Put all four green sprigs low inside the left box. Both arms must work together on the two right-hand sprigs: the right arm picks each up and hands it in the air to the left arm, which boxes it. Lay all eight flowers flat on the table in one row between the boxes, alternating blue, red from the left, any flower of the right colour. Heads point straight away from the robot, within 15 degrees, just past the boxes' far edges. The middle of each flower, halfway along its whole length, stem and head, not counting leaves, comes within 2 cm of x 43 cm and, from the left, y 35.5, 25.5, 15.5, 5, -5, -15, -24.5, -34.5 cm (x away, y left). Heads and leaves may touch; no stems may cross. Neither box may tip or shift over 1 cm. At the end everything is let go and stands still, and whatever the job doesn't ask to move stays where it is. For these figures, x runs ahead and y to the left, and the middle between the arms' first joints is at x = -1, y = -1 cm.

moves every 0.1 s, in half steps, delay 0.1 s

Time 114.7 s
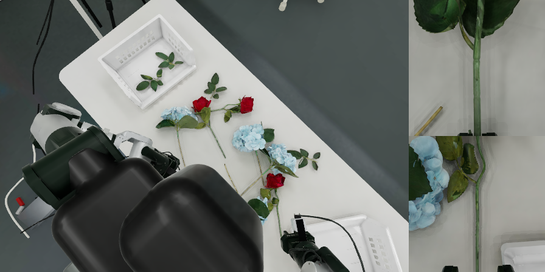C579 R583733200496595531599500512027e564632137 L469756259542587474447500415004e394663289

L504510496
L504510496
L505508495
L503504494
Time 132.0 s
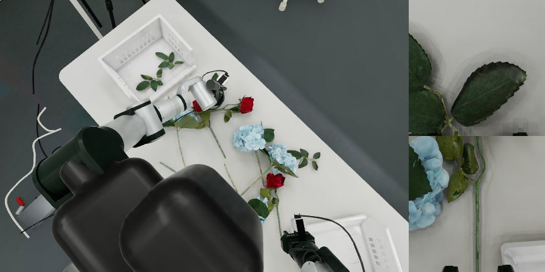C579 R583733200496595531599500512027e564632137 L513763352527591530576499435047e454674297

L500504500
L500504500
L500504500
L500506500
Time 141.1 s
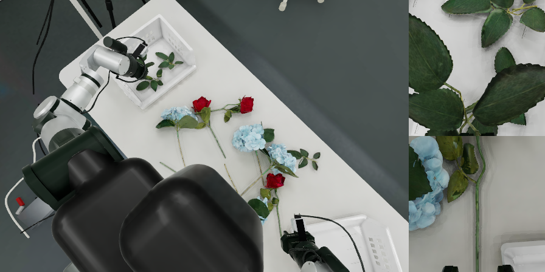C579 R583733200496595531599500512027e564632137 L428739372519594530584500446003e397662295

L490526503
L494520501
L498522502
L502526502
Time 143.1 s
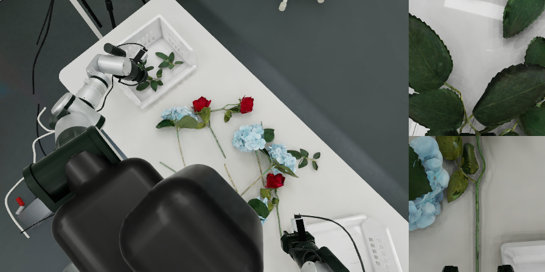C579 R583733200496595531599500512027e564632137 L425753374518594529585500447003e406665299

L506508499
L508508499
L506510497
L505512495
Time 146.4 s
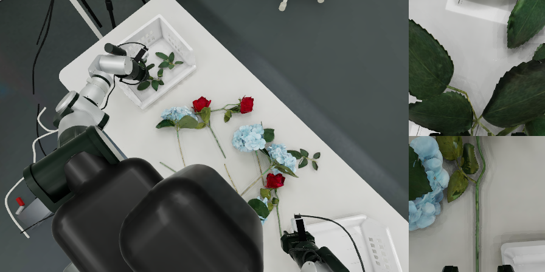C579 R583733200496595531599500512027e564632137 L426754377519593531585501447045e408666300

R489496511496508500500 L501492476
R484494516496506498500 L497482477496502502500
R484494516498506498500 L496476485
R491496511 L495484493
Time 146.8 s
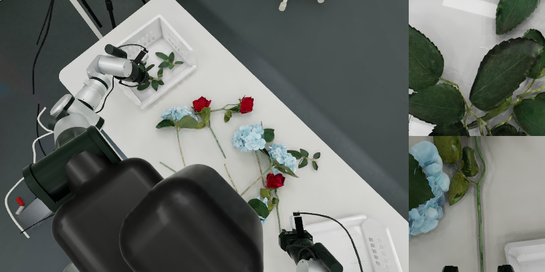C579 R581732203499596529600499506027e564633138 L426751372519594528585499447046e404665297

R488496513498506500500 L497486492
R484496516496510498500 L497480488498500500500
R479492526496510498500 L497474488
R481492524496510498500 L497474488498498500500
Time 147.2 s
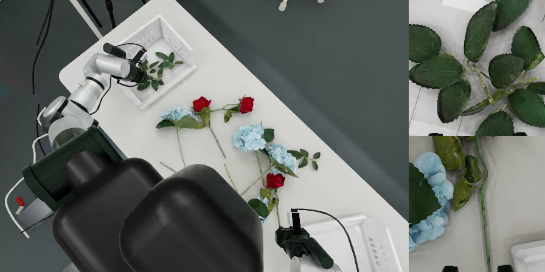C579 R578732205502596527600498500027e564635138 L425748371519594528585499447046e401664296

R481492526498510498500 L498474486
R486494518498506498500 L497482492
R488496517498506498500 L501484490498498502500
R488496515496508498500 L508478487496494502500
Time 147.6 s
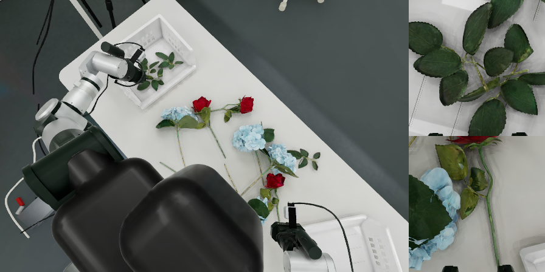C579 R575731209505597524600496493027e563640139 L425743368518595527586498449046e397663293

R484496518498508498500 L510474487498494500500
R484498518498508498500 L508476487498494500500
R482498518496508500500 L508478485498494502500
R482498518496508500500 L510478485498494502500
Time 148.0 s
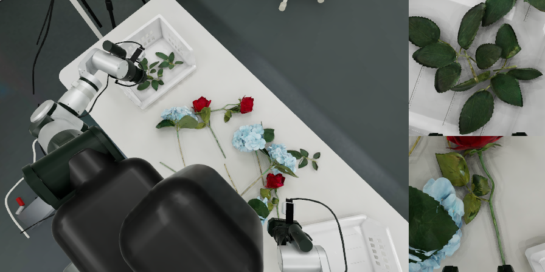C579 R572730212508597522599495487027e562644140 L427739365517595526588497453046e395662292

R484498518498508498500 L510476485498494502500
R488498513 L505484491
R488498513498504500500 L507486491498496500500
R488500513496506498500 L508484485498492500500
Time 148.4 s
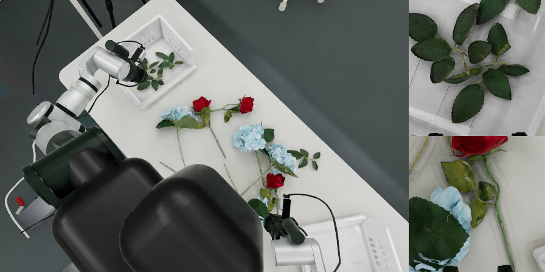C579 R570730214510598520598494482027e561648142 L429735363515596525590497456046e394661291

R484500518498508498500 L514480484498492500500
R482498516498508500500 L512482481496492502500
R484498516496506500500 L514482482496492502500
R486498516496506498500 L514482482498494500500
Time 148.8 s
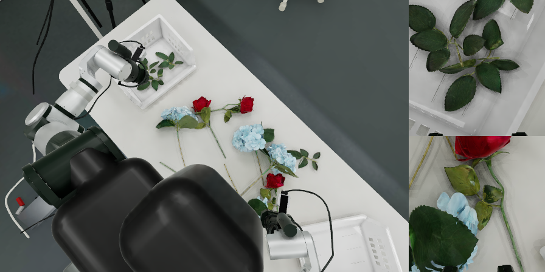C579 R567730217512598517597492476027e560653145 L431730360513596524593497462046e393661290

R484500518498508498500e488532519 L514482482498494500500
R484500516498508498500e486530516 L510484481498492500500
R486500516498508500500 L514486482498492500480
R486500516498506500500 L517492478496492502480
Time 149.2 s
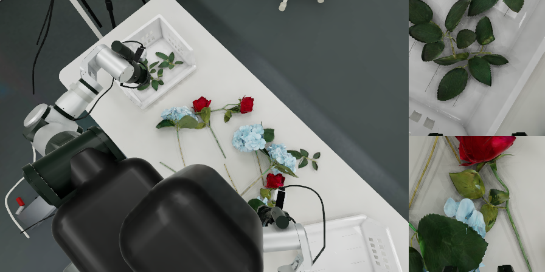C579 R564730220514598514595491471027e558658149 L434727357512597523595497467042e392661289

R486502514496508498500 L519494476496492500489
R486502514496508498500 L521494474496494500500
R486500516498508498500 L519494474496494500500
R486502514496508498500 L521494476498492500500
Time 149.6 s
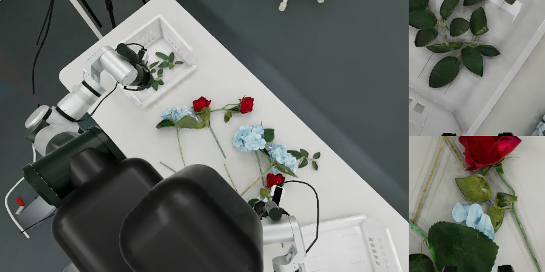C579 R561730224516598511593488465027e557663154 L437725351509597521596496474027e393662288

R484502514496506500500 L521492476498492500500
R486502514498506500500 L521494476496494500500
R488504515498508498500 L521496476496494500500
R488506513496508498500 L523498477498494500500
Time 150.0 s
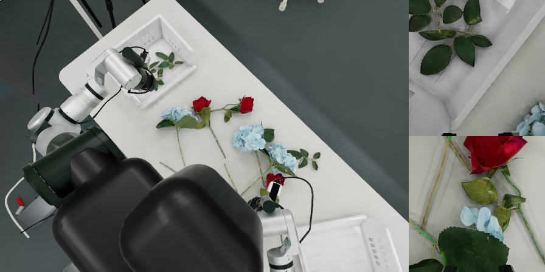C579 R558730226517598508591487461027e555667158 L440723347508598520598496479027e393663287

R486506513496508498500 L523500475498494500500
R488506513496508498500 L523500475496494500500
R486506514496508500500e507506527 L523498475496492500500
R488506515496508500500e509504527 L523498477498492500500
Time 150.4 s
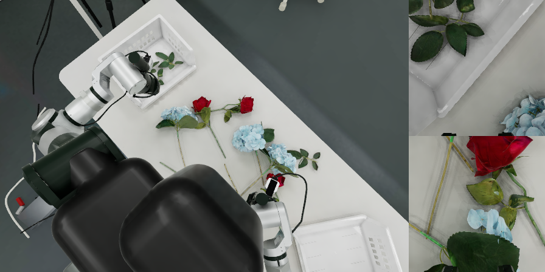C579 R555732229519598505588485454027e554670164 L444723342506598518599496486027e395665286

R488506513496506498500 L523500475498494500500
R487508511498506498500 L521500476496494500500
R489510511498506498500 L521498476496494500500
R491510511496508498500e505504527 L523498477498494500500
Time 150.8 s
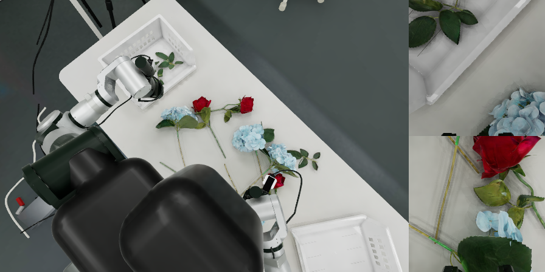C579 R553733231520598502585483451027e554672168 L447722338505598517600497491027e397667286

R489510511496508498500e507502529 L523498475498494500500e499496508
R491512511496506498500 L523498475496494500500e497492512
R489514511496508500500 L519498476498494500500
R489512511496508500500 L521498474498494500500
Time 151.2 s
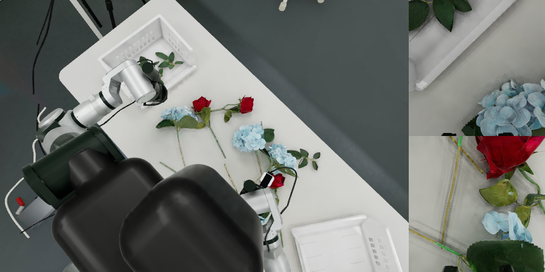C579 R551736233522598499582481446027e553673173 L451722333504599516600497496027e398667287

R491512511496508498500e503502527 L523500475496494500500
R491510509496508498500e507498527 L523498477496494500500e500492516
R491512509496506498500 L521498476498494500500e498486520
R489514509496506498500 L521498476498496500500
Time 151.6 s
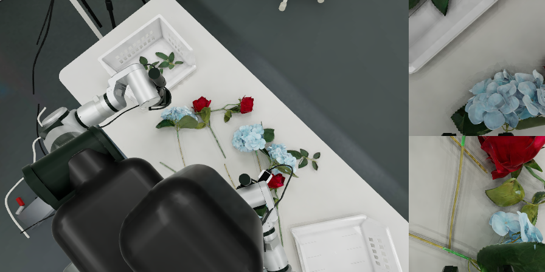C579 R549738235523597495578479442027e553674178 L454722329503599513600497503027e399667288

R491514509496506498500 L521498476498494500500
R493512509496508500500 L521498478498494500500
R493510507498506500500e507496523 L518498480498496500500e499486522
R495510507498506498500e512492521 L518498482498496500500e495478530
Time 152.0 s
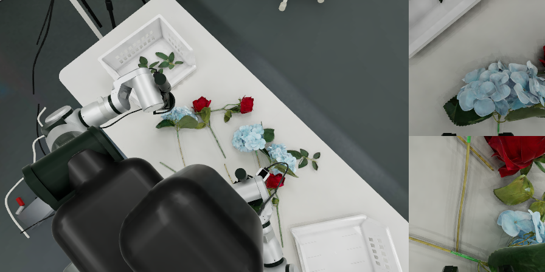C579 R547741237523597492575477438027e551676182 L458721324502599512600497508027e400668289

R497510508 L514498486498498500500
R493508507498504500500 L514500484498498500500
R493508507 L512500485498496500500
R495506507500504498500 L514498486e497482524
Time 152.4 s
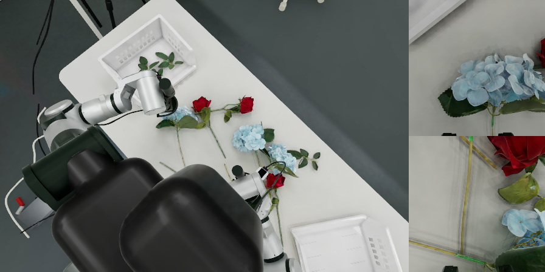C579 R546743238523597489573475436027e552675185 L460721321501599511599498511027e400665294

R497506506e510492515 L511498489e494474532
R495506505498502500500e514490518 L507498493500500500500
R502504504 L509500491
R498504504500502500500 L509500491498498500500e502484520
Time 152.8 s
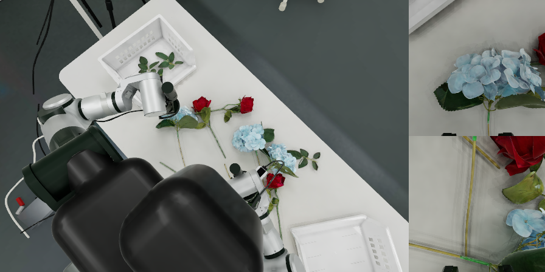C579 R546744239524596488571474434027e552674187 L462721320501599511599498513027e400662297

R496504504 L509500489e501480526
R496504504500502500500 L507498495
R498504504e512490516 L507498493498500500500
R498504504e516488518 L507500493
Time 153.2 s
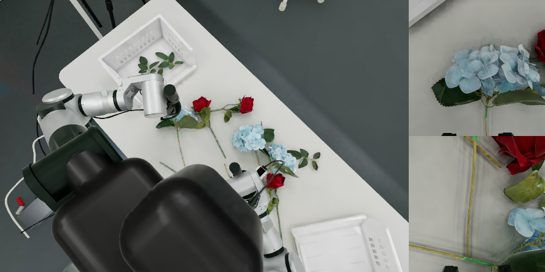C579 R545745239524596488570474433027e552674188 L463721318500599510599498514027e400660300

R502502504498500498500 L507500493e500482520
R498504502 L507500493500498500500e499476524
R498502504 L505498495
R500502502500502500500 L507500493
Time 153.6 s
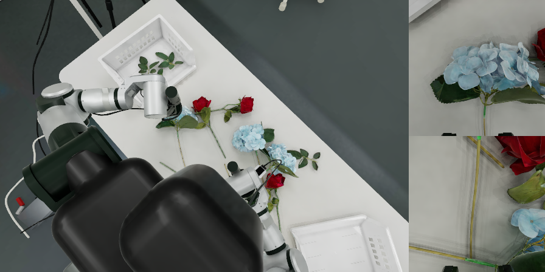C579 R545745240524596487569474433027e554673191 L463721317500600510599499515027e401658303

R498502504e511490513 L507500495498498498500
R498502504e514488516 L505500495e502484516
R502502504500500498500 L505500493e504480521
R500504502 L505498495
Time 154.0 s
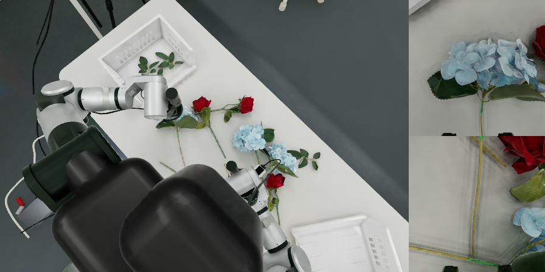C579 R544746240524596487569473432027e555672192 L464721316501600509599498517027e401657304

R498504502500502500500 L507498493
L504500496
Re507492509 Le503494508
Re507492509 Le503494508
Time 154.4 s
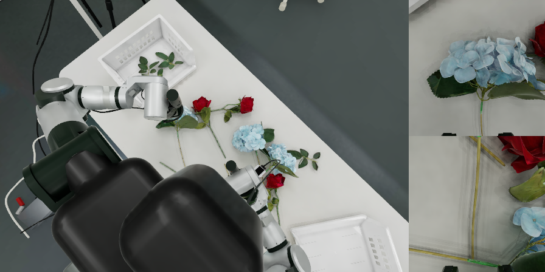C579 R544746240524596486568473432027e555672193 L465720316501600509599498517027e401655305

hold
hold
hold
hold
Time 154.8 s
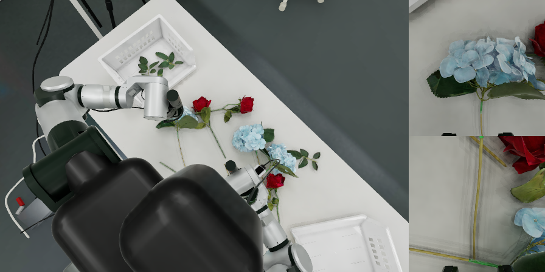C579 R544746241524596486568473432027e556671194 L465720316501600509599498516027e401655306

hold
hold
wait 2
R504494502506500497500
R510488503515498496500
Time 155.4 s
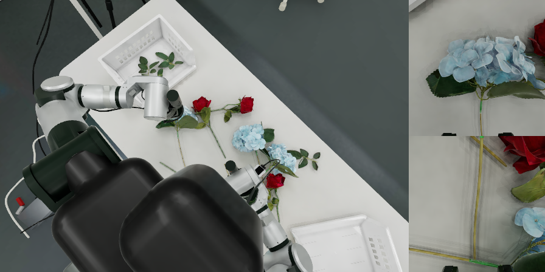C579 R544746241525596487568473431027e556671193 L465720315501600509599498516027e401655306

R514482504525496493500
R516480502531496492500
R516478502535496492500
R518476500535496492500
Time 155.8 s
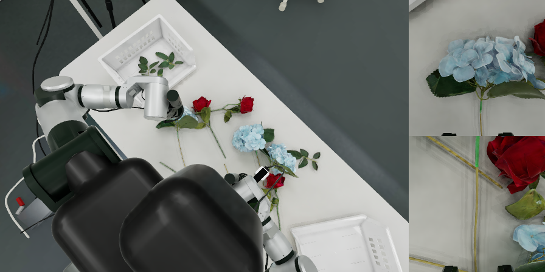C579 R548742243530595507568484428027e560669185 L465720315501600509599498516027e401655306

R516476498533496492500
R514476500531498492500
R510484499525498495500
R506488499519498496500
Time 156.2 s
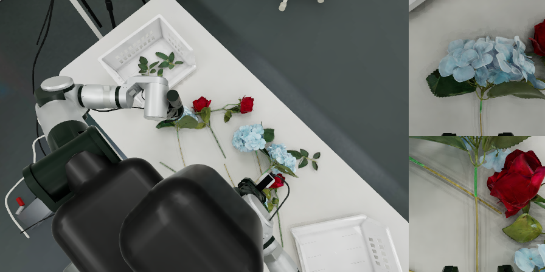C579 R552737244536588532569498427027e562666173 L465720315501600509599498516027e401655306

R502494496508498499500
hold
hold
hold
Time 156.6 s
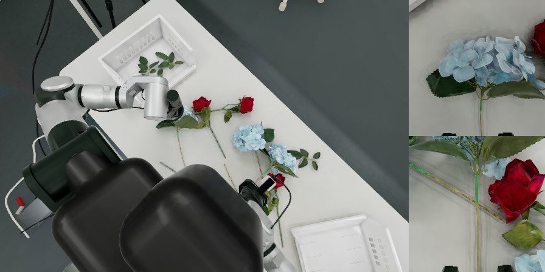C579 R552736243536586535569500428027e563664170 L465720315501600509599498516027e401655306

hold
R504512502
R507522507
R509528507
R505522507
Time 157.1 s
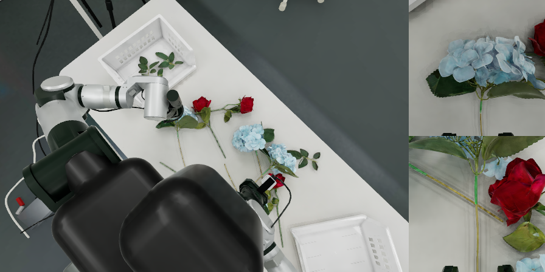C579 R553739244536587535569501428027e562665170 L465720315501600509599498516027e401655306

R507522507
R507524509
R509526509
R509526511
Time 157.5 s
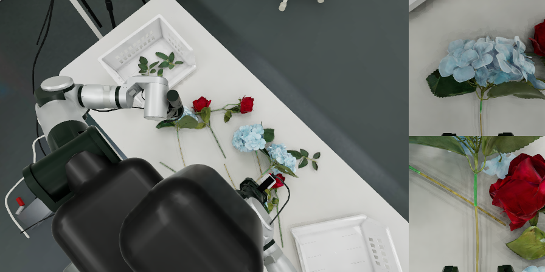C579 R554744245536587535569501428027e561666171 L465720315501600509599498516027e401655306

R511526511
R509524511
R511524511
R511526511e485514506
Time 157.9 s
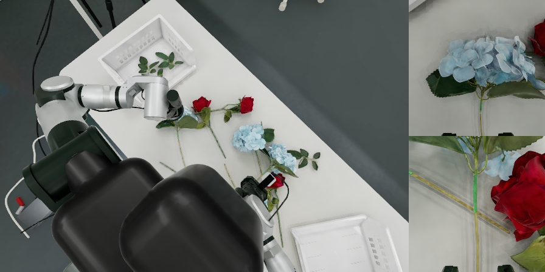C579 R556749247536587535569501428027e560668173 L465720315501600509599498516027e401655306

R511526511e485514506
R507518507
R509518507
R511522511
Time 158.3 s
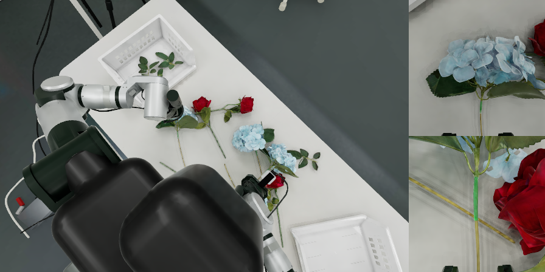C579 R558754248535587535569500428027e558670174 L465720315501600509599498516027e401655306

R511520511
R511518513
R511522513
R509516511
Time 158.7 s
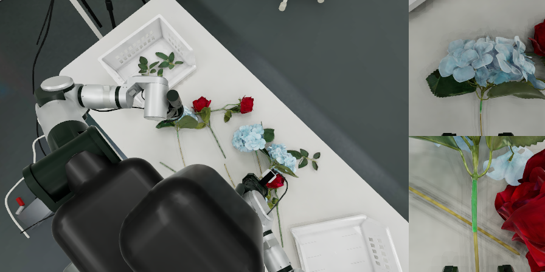C579 R560759250536587535569501428027e557671177 L465720315501600509599498516027e401655306

R505506507
R502500504
R500500504500500498474
R500500502500500498474
